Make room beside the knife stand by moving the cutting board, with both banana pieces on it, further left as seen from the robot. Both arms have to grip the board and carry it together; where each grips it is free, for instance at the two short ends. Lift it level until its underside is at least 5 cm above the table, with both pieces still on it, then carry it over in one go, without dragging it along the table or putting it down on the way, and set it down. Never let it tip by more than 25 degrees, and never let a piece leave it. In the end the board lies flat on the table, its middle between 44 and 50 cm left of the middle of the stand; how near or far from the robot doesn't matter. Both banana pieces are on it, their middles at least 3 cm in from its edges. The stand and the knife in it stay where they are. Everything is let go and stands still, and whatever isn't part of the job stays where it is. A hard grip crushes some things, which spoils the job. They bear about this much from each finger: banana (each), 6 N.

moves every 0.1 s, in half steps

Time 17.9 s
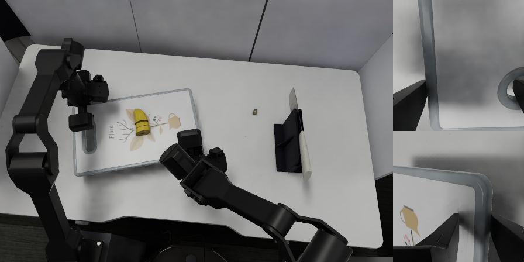C568 R498710316490575565514566426021 L420710347499600496519496402069

R494532499 L494530499
R496528499 L496528499
R498522498 L498522500
R498520498496498499490 L502522498496500497490
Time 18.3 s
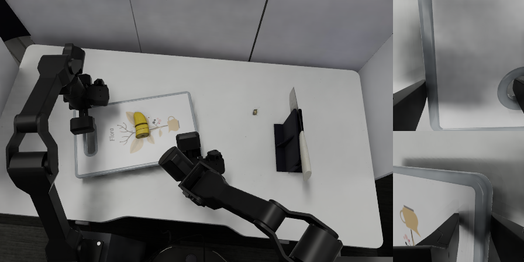C568 R497714316490575565514566426021 L419715347499600496519496402069

R500518498 L500520498
R500514500 L500516498
R500514498496500499490 L502514498496500497490
R502514498 L502514498
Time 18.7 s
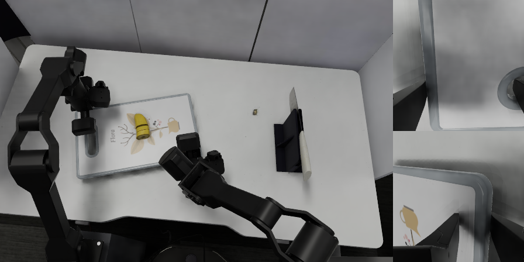C568 R497717316491576564514565425021 L419719347500600494519494402069

R502512498 L500512500
R502510498496500499490 L502512498494500497490
R500506498494500497490 L500512498494500499490
R500504498494500499490 L500510498494500499490
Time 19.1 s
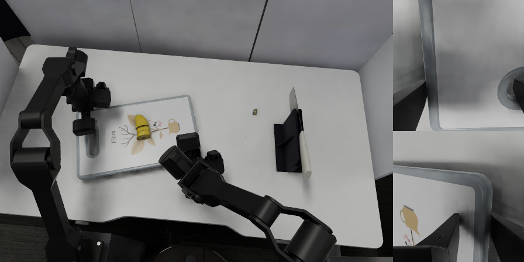C568 R497718316491578562514563423020 L419721347500600492519492402069

R498504498494500499490 L500510498494500497490
R500506500 L500510500494500497490
R502506500494500499490 L500510498494500497490
R500504500 L500508500494500499490
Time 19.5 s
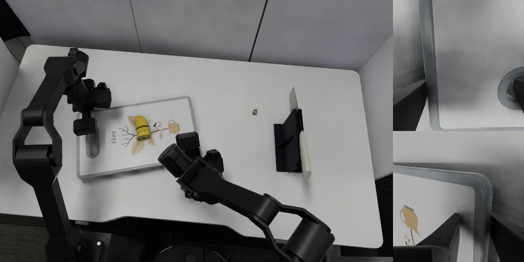C568 R497718316491580560514560421020 L419723347501599488519488402069

R500504498494498499490 L500508498494500499490
R502506500494500497490 L500510498494500497490
R502506498494500497490 L500510498494500497490
R502504500494500499490 L500510500494500497490
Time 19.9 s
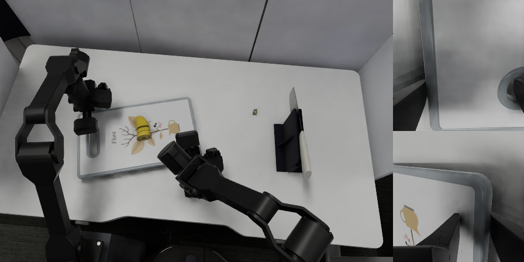C568 R497719317492582557515558420020 L419724348502599486518485403069

L502508498
L500504498
R502506498 L501504496
R503506496 L501504496
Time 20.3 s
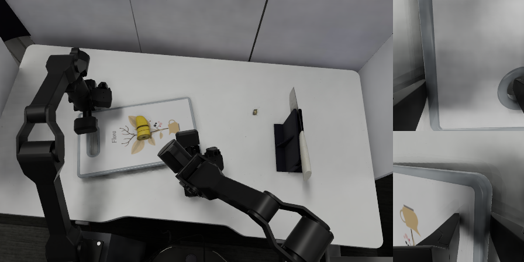C568 R497718317492582557514557419020 L419724348502599485518485403069

R501504496 L501504496
R502504498 L503502496
L501504496
L501504496
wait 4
R500500500500500500527
R500500498500500500527
R500500498498500500524 L498502500504498503490
R500494502 L500502502510500504490
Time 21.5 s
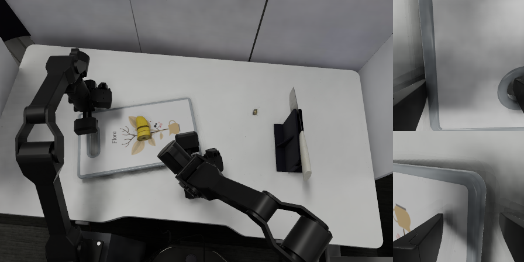C568 R497720316491583554516555418047 L419724348503599486518486403069

R500488500 L499502504514500502490
R501490496 L499504504516500503490
R501488494 L497502504513500504490
R501488492 L499500506512500504490
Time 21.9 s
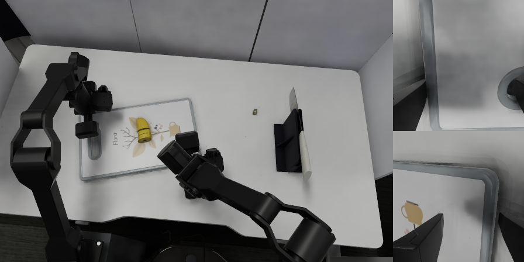C568 R497718315491583555516555418047 L420725347501600494518494402069

R501486492 L499498506508498501519
R503486494 L497496506504498501519
R499482494 L497492506504498501515
R501478494 L494492509
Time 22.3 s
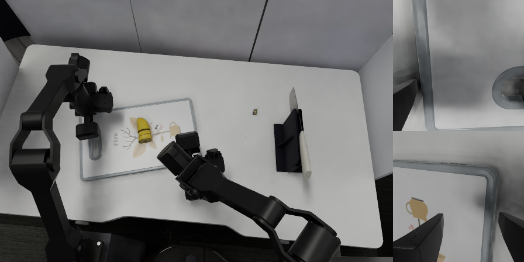C568 R497715314491583555516555418047 L420725347502600495518494402087

R501472494 L495486507
R503472492 L495474505
R501478496 L497478506
R501484496 L495476505
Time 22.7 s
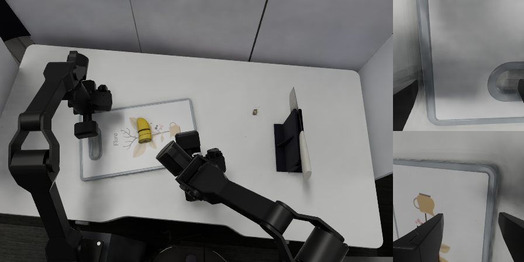C568 R497711312491583555516555418047 L420722347502600495518494402086

R501482496 L495472505
R501480496 L495466507
R499482496 L495466505
R500486498 L495474505
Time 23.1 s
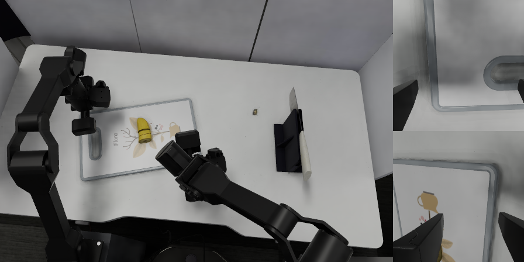C568 R497708311491583555516555418047 L420716347502600495518494402086

R500490498 L497482508
R500492500 L495488507
R500494500 L495486507
R502494500 L495488507
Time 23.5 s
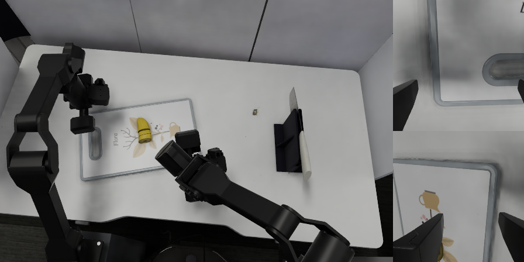C568 R497707311491583555516555418047 L420714347502600495518495402086

R500494500 L495486505
R500494498 L495486505
R500492498 L495486507
R500492500 L495486507
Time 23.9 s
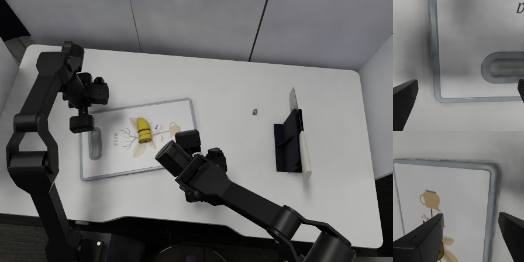C568 R497706311491583555516555418047 L420713347502600495518494402086

R500492500 L497486508
R500494500 L495488505
R500494500 L495486507
R500494500 L495488507
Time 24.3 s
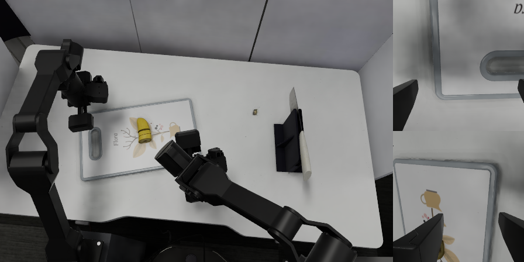C568 R497705311491583555516555418047 L420711347502600495518495402086

R500494500 L497490506
R500496500 L495494505
L495496505
L495496507
L495496507
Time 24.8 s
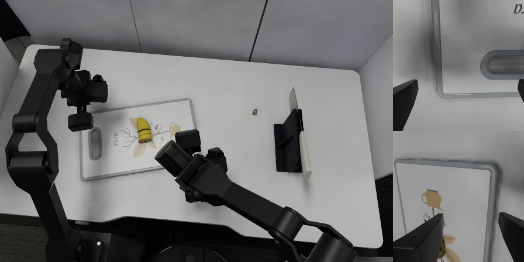C568 R497705311491583555516555418047 L420710348502600495518495402086

L495496503
hold
hold
hold
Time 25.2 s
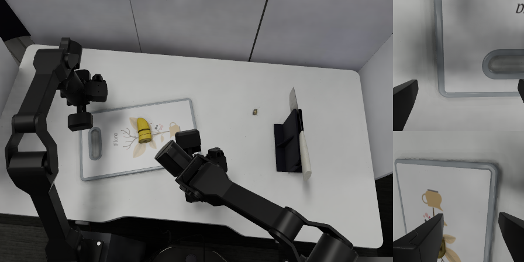C568 R497704311491583555516556418047 L420710348502600496518496402086

hold
hold
hold
hold
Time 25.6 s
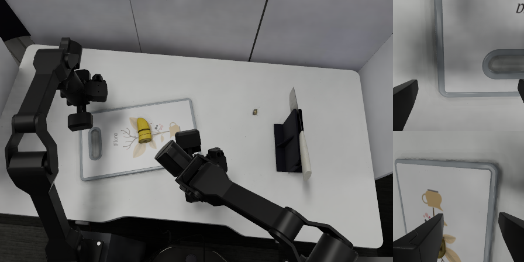C568 R497704311491583555516556418047 L420710348502600496518496402086

hold
hold
hold
hold
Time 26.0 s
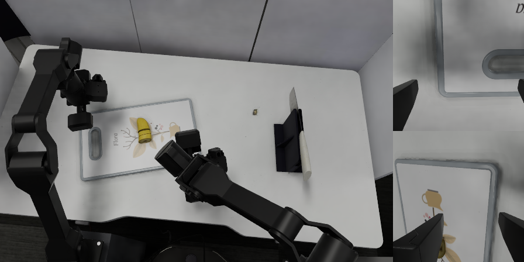C568 R497704311491583555516556418047 L420710348502600496518496402086

hold
hold
hold
hold
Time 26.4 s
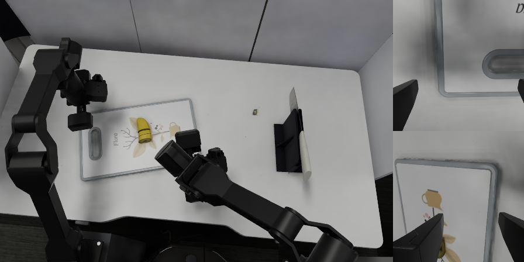C568 R497704311491583555516556418047 L420710348502600496518496402086

done
